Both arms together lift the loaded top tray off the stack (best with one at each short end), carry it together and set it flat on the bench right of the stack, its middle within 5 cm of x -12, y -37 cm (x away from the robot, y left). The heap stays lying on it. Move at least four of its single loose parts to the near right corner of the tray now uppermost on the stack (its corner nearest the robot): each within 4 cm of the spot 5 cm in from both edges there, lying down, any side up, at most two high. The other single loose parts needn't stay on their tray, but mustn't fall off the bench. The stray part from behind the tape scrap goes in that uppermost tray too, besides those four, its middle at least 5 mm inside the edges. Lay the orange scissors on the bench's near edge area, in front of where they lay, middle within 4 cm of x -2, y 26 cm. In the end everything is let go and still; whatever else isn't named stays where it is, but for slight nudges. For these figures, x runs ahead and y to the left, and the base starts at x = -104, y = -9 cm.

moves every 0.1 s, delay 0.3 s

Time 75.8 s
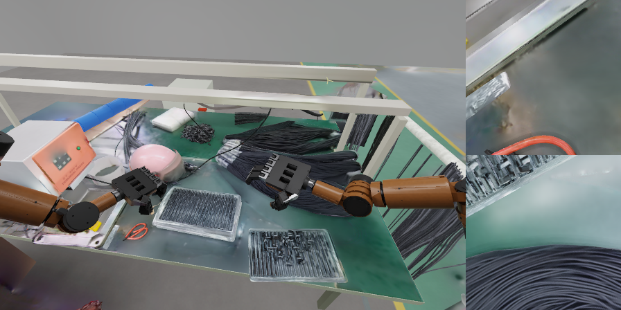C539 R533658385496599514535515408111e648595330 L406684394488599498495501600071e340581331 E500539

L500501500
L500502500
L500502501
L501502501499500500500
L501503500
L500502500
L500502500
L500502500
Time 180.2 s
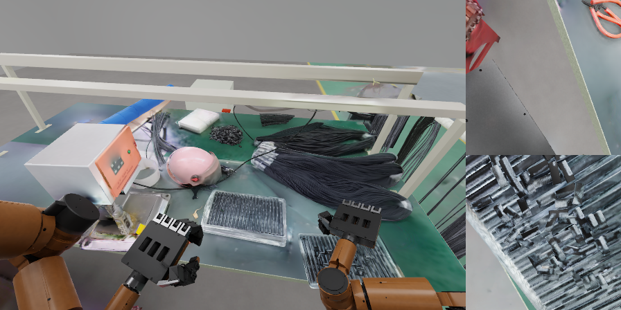C539 R603681355513599505405514472023e625635280 L468659325537592516484489598041e381621311 E500539

R487499501500494500500
R487499501500494500500
R488499501500495500500
R488499501500495500500
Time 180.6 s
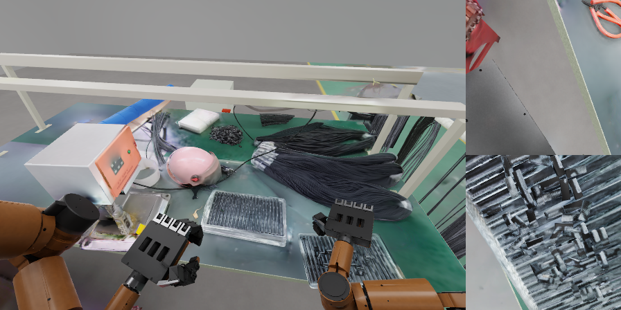C539 R598680356513599506408514464023e625635280 L468659325537592516484489598041e381621311 E500539

R486498501500494500500
R487498502500494500500
R487499502500494500500
R487499501500494500500
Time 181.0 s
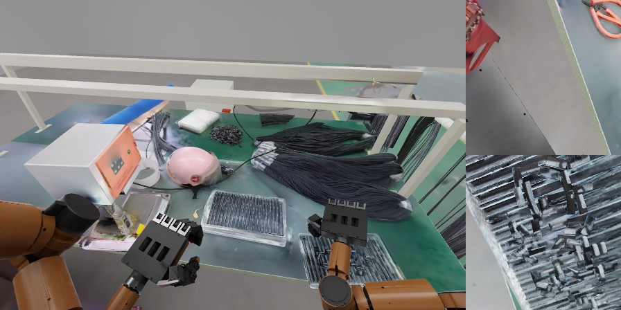C539 R592680356512599507412514455023e626635280 L468659325537592516484489598041e381621311 E500539

R488499501500494500500
R488499501500495500500
R487499501500495500500
R487498501500494500500
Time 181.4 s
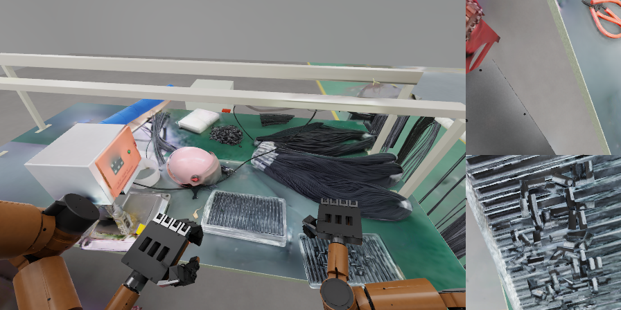C539 R586679357511599508416514447023e626635281 L468659325537592516484489598041e381621311 E500539

R487498501500495500500
R487499502501495500500
R489500501501495500500
R490500501500496500500
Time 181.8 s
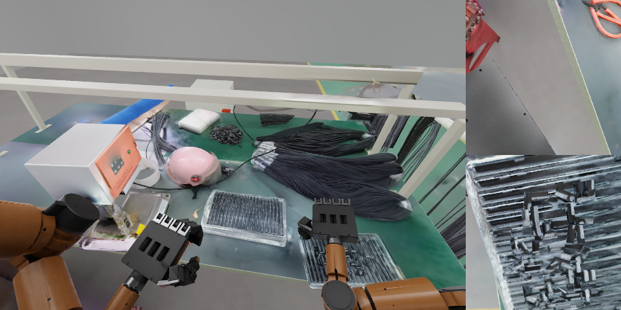C539 R580679357511599509421514440023e627635282 L468659325537592516484489598041e381621311 E500539

R488499501500497500500
R487499501500497500500
R486500501500496500500
R486499501500496500500
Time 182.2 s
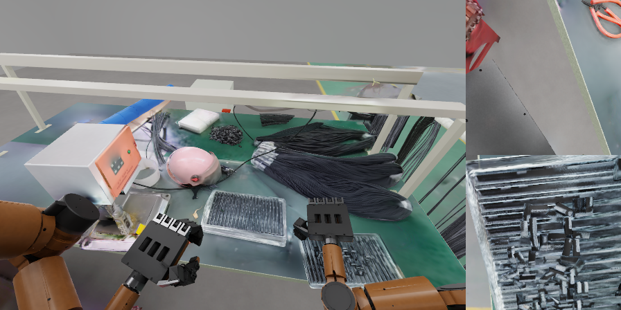C539 R575679358510599510425514435023e626634283 L468659325537592516484489598041e381621311 E500539

R487499501500497500500
R487500501500496500500
R486500501500496500500
R487499502500496500500
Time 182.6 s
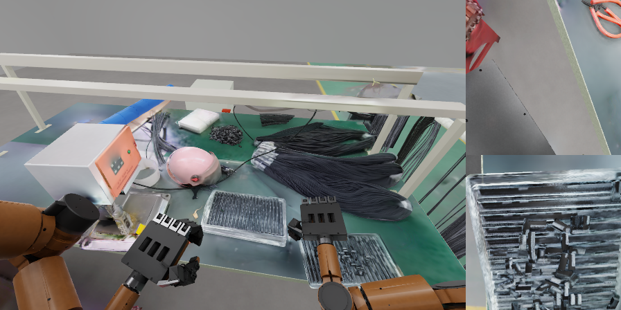C539 R569679358510599510429514431023e624634284 L468659325537592516484489598041e381621311 E500539

R486499502500496500500
R487500501500497500500
R487500501500496501500
R487499501500495500500
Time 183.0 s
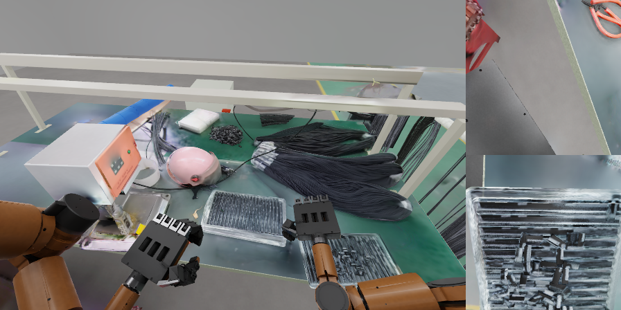C539 R563679359509599511433514427023e623634285 L468659325537592516484489598041e381621311 E500539

R487499501500495500500
R487499501500495500500
R489500501500495500500
R489500501500496500500
